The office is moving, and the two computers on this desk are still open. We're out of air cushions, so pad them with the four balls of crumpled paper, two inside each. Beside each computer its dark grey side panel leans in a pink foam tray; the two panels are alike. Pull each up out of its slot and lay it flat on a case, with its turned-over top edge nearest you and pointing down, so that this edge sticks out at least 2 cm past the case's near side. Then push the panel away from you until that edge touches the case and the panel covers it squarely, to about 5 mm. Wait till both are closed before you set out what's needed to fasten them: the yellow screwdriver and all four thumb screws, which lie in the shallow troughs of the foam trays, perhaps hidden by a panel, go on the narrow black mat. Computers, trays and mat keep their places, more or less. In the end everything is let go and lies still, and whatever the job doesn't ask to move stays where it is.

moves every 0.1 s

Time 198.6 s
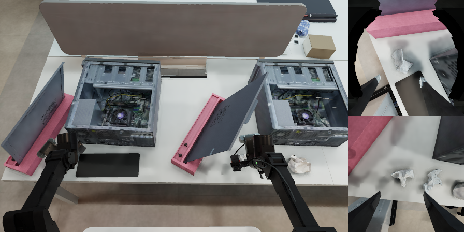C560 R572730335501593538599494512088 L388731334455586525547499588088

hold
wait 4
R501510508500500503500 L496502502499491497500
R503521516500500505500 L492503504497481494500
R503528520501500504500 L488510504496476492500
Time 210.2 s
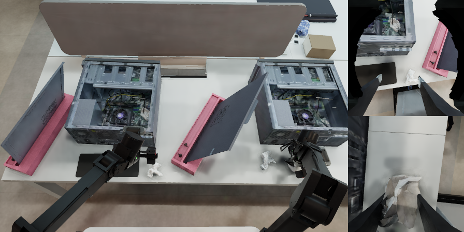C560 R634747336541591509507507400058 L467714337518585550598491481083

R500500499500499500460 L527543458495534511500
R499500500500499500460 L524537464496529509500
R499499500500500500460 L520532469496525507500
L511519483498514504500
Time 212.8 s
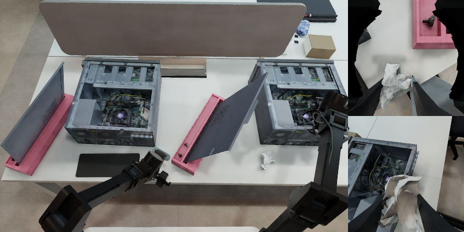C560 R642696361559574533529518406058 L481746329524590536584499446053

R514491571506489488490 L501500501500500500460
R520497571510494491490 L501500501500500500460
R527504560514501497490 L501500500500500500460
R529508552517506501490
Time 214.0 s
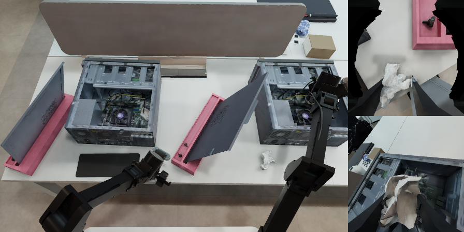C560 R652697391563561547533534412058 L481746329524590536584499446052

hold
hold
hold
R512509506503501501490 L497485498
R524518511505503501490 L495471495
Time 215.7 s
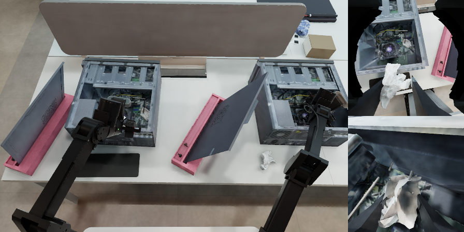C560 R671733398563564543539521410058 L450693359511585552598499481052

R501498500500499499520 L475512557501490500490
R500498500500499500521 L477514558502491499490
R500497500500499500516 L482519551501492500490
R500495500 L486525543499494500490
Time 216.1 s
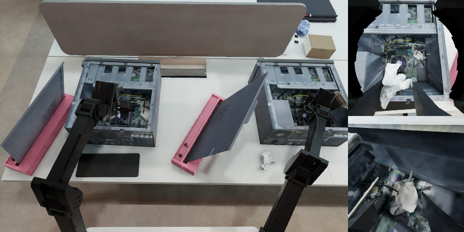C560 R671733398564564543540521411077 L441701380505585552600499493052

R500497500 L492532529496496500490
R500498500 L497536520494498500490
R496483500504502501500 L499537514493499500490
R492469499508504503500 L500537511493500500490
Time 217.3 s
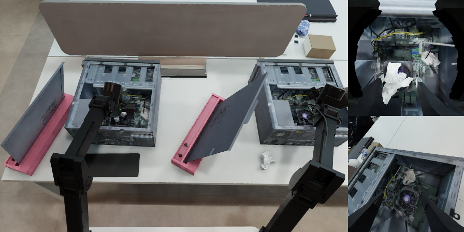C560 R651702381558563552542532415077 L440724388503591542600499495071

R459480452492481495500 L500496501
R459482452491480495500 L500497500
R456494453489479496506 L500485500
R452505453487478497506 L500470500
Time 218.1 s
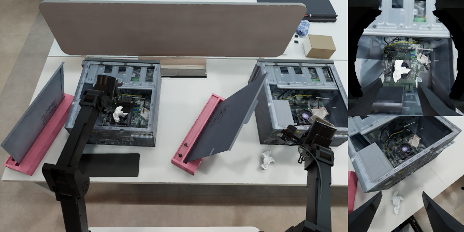C560 R617707346532577555583505445083 L439704384504587550600498495071

R455557478482478502500 L499474491509499500500
R456556479483479502500 L500491501504499500500
R462549482486482502505 L500505502
R467542485488484502505 L500506501
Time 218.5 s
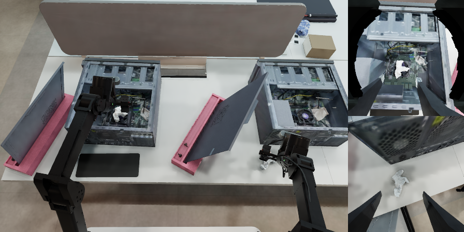C560 R601727337517588544594498467086 L439698383504583555600498495071

R482523494494491501500 L500505501
R493510499497496500500 L500505501
R499504501 L500503500
R499504500
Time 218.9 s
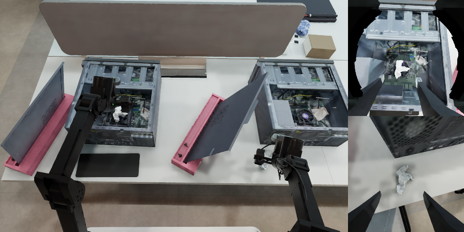C560 R598730336515589542596497473087 L439699383504584555600498495071

R499504500
R500504500
R500503500
hold
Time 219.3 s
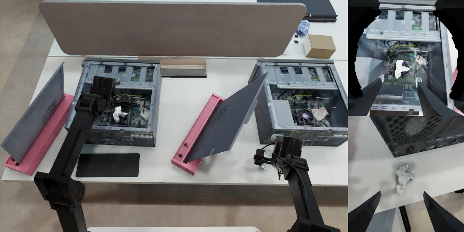C560 R598731336515590541596497473087 L439699383504584555600499496071

hold
hold
R505503498501491501496 L489492492499500502500
R510506497501483502500 L477483485498500503500
R510514500501480503494 L464470475496501504500
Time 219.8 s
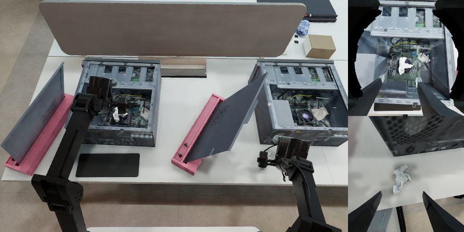C560 R601733335509590543599498484083 L434697380501585552600500496071

R505520504501481503500 L457460470496501505500
R501524510501488502500 L456459466495502506500
R499527513501494501500 L457462464494503506500
R498528515 L459463463495504508493
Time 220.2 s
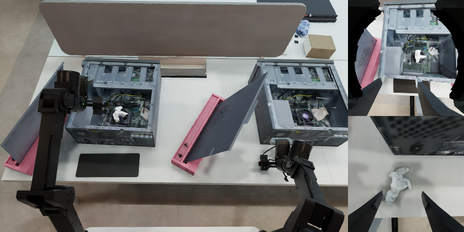C560 R603743339502590543600500497080 L417681369495588548600508496070

R498528516 L461462462497505509493
R498516511 L466460464501507514492
R499505504 L470458465505509518495
R499500501501500501460 L470466475505510519493
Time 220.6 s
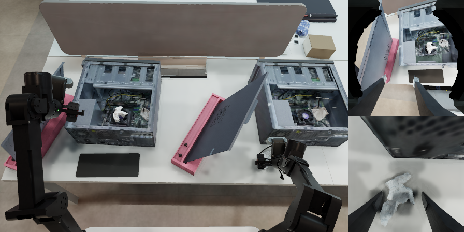C560 R602748342501590544600500498073 L404665356484584551596525489060

R498500499500500501460 L470475484504509518495
R498501499500500501460 L462491498500506517494
R498501499500500501460 L457498507499505516500
R498500499500500501460 L456504512498504514495
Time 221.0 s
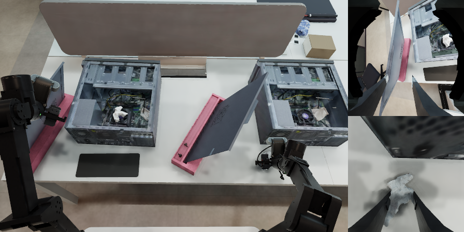C560 R602748342501590544600500498044 L389662354471580553588544483052

R499500499500500501460 L458507514497504513500
R499500500500500501460 L475504510498503508500
L491500505500502504500
L500496501
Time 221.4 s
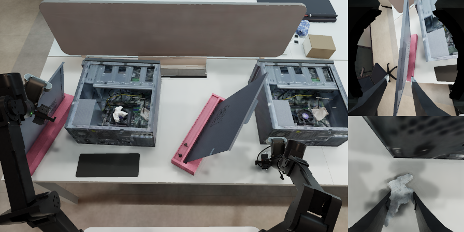C560 R602748342500590545600500498044 L380665357465579551584550480050

L501496501
L501496500
L501496500
L501497500
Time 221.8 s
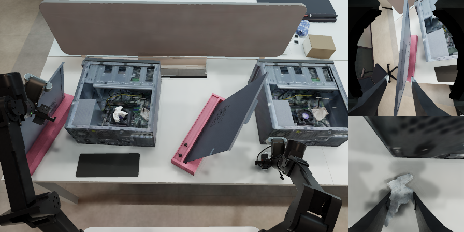C560 R602748342500590544600501498044 L381664357465578551584551480050

hold
hold
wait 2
R501485497
R501470493
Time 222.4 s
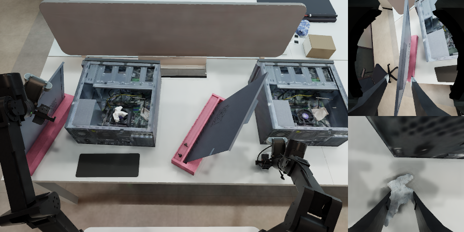C560 R602745341500590544600501498043 L381664357465578552584551480050

R506453493501500498490
R510446492501499497490
R518441493502498495490
R523440494502498494490
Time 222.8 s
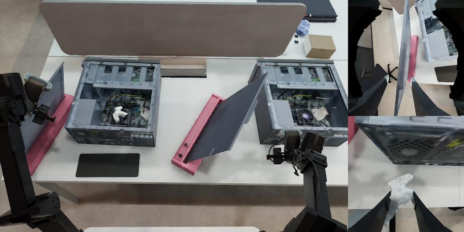C560 R608723340504588548600496498043 L381664357465578552584551480050

R525440497502497494490
R525441499502497495490
R528447509503497496490
R531453518503496497490
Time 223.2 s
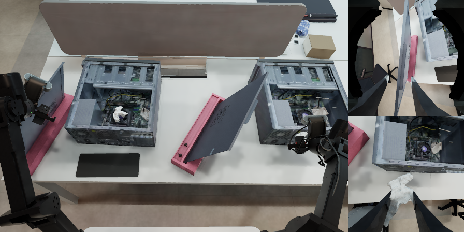C560 R620699344509584553599489499043 L381664357465578552584551480050

R534464532504496498490
R535471541505497499490
R535487548506497502490
R535497551508498504490
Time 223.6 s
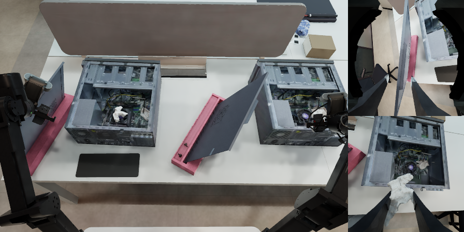C560 R634689362508579561599489501043 L381664357465578552584551480050

R533514551509499506490
R531524550511501507490
R526532544509502506490
R523534539507502504490
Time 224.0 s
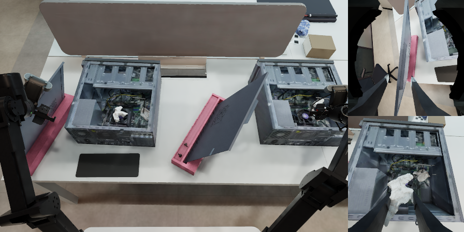C560 R645701380502574568600498499043 L381664357465578552584551480050

R514535530502501502490
R508537522498500501490
R504536516495500500490
R503537513493501499490
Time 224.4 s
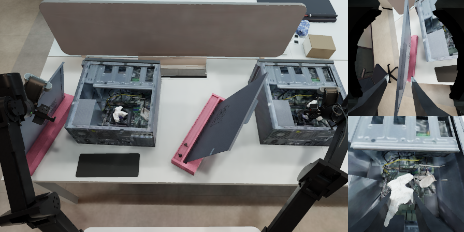C560 R647716388500576565600501499043 L381664357465578552584551480050

R502528506495501499490
R502520502
R503506502
R504498501
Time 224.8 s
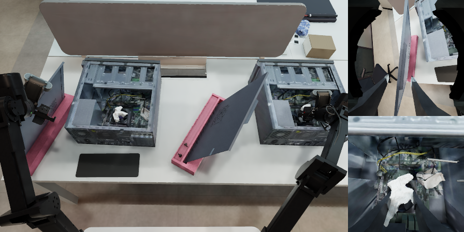C560 R646724389499579561600502499043 L381664357465578552584551480050

R504495501501501498526
R504495500501501498526
R503495500501500498520
R503496500
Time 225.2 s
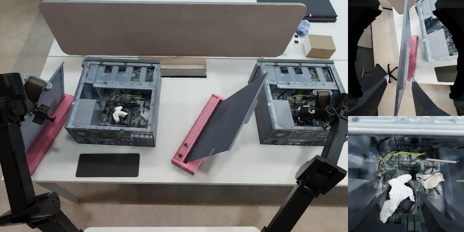C560 R647724389500579562600501499067 L381664357465578552584551480050

R502495500
R502496500
R501498500
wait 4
R499485497
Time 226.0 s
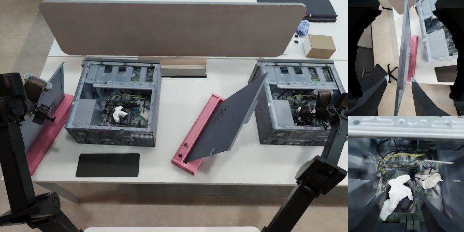C560 R647722389501578562600500499067 L381664357465578552584551480050

R498471494
R496463489502500501500
R493468484504500502500
R491469482507500502500
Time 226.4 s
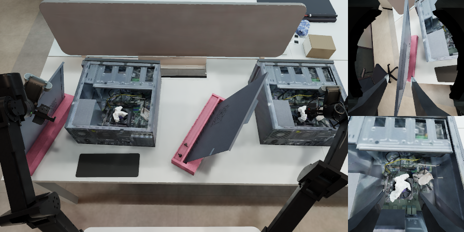C560 R646709384502576565600499498067 L381664357465578552584551480050

R491463484512499501500
R494476493510499500500
R498492500505500501500
R499504502
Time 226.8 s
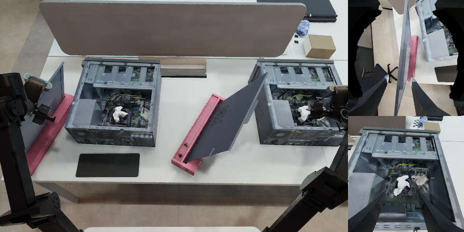C560 R646699381503569573600498498067 L381664357465578552584551480050

R497506502
R497506502
R498504502
R498503501
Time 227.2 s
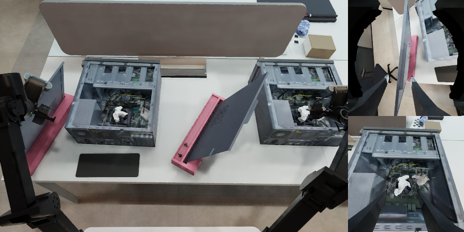C560 R645700381502569573600499498067 L381664357465578552584551480050

R499503501
R499503501
R500502501
hold
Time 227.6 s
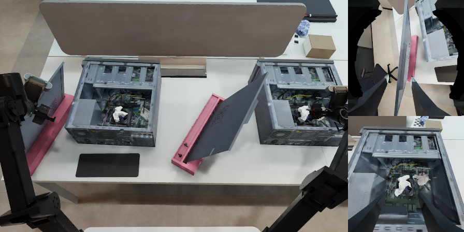C560 R645701381501569572600500498067 L381664357465578552584551480050

hold
hold
hold
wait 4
R485491492497501501500
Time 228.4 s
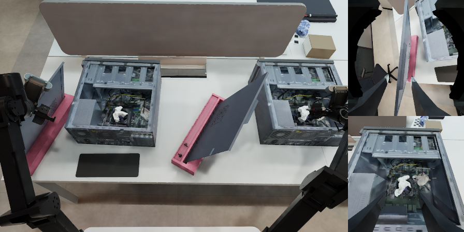C560 R645701381501569572600500498067 L381664357465578552584551480050

R470481484495502502500
R453468476493504503500
R447462471491506503500
R446464468490507505500
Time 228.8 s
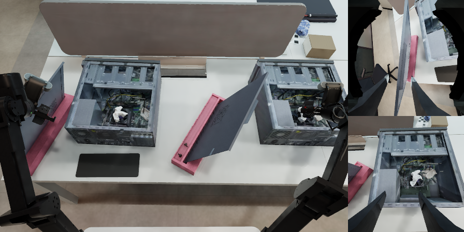C560 R627688373501575566600504495067 L381664357465578552584551480050

R446467466489507506500
R447467464491509508494
R448467461493511510494
R450467460496513514494
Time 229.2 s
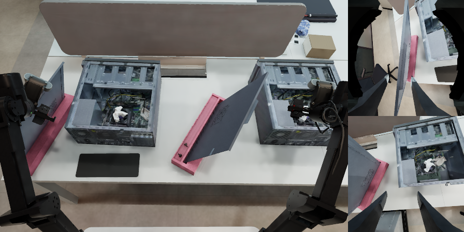C560 R605674360498581559598514485061 L381664357465578552584551480050

R450467460498515518500
R445472465499515520495
R439477471499514522500
R433489486496510521494
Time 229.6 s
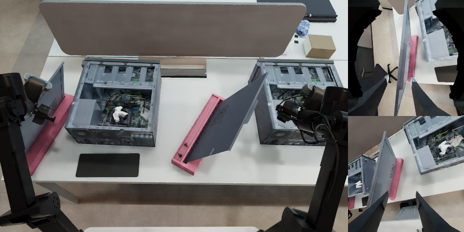C560 R582662347487579560588537470055 L381664357465578552584551480050

R431500497494508520500
R440508506493506516500
R452508510495505512500
R477505509497504506500
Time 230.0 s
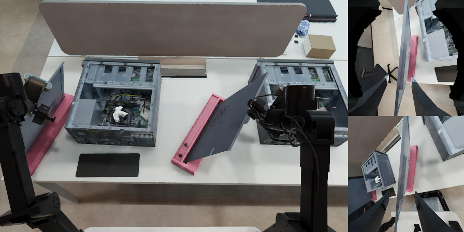C560 R559663348473580554578551463052 L381664357465578552584551480050

R495504505498503502500
R504501502
R504501501
R503502501
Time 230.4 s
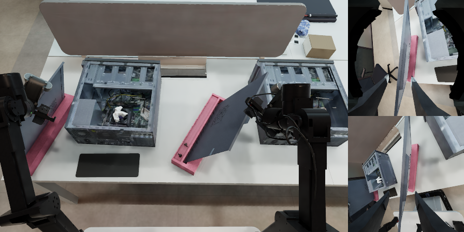C560 R558663349473580554576552462052 L381664357465578552584551480050

R502502500
R502502500
R502502500
hold
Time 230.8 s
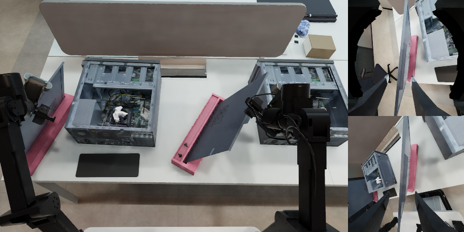C560 R558664349474580554577551461052 L381664357465578552584551480050

hold
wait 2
R498508506501501499500 L496507505
R495515512 L492514509
R493517518 L490519514
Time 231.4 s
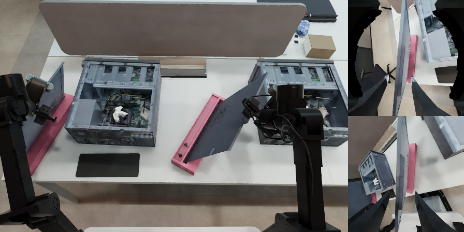C560 R558669351475581553577550459052 L379668359465579551584551479050

R493516519 L489519516
R493517519 L489519517
R492517519 L489520517
R495508513503501500460 L492513512500500500460
